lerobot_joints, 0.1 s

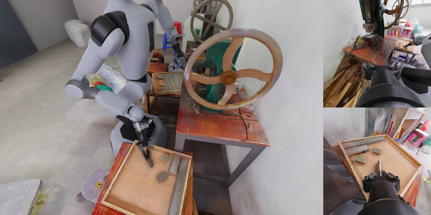R joints -101 77 21 101 34 -13 46, 199 -368 -190, 40 -52 -75, -57 -79 24, 20. L joints 21 25 72 -109 -55 -37 30, 229 374 111, 51 -64 -57, -79 -62 0, 89. Camera 430 -747 645, -24 70 -68, 94 33 0
{"right_j1.pos": -100.9, "right_j2.pos": 77.3, "right_j3.pos": 21.2, "right_j4.pos": 100.8, "right_j5.pos": 34.4, "right_j6.pos": -13.4, "right_j7.pos": 45.9, "right_grip.pos": 22, "left_j1.pos": 20.6, "left_j2.pos": 25.5, "left_j3.pos": 72.2, "left_j4.pos": -108.8, "left_j5.pos": -54.9, "left_j6.pos": -36.6, "left_j7.pos": 30.2, "left_grip.pos": 99}

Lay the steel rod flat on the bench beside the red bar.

{"right_j1.pos": -105.7, "right_j2.pos": 74.9, "right_j3.pos": 21.4, "right_j4.pos": 111.0, "right_j5.pos": 33.7, "right_j6.pos": -17.1, "right_j7.pos": 47.5, "right_grip.pos": 0, "left_j1.pos": 20.6, "left_j2.pos": 25.5, "left_j3.pos": 72.2, "left_j4.pos": -108.8, "left_j5.pos": -54.9, "left_j6.pos": -36.6, "left_j7.pos": 30.2, "left_grip.pos": 100}
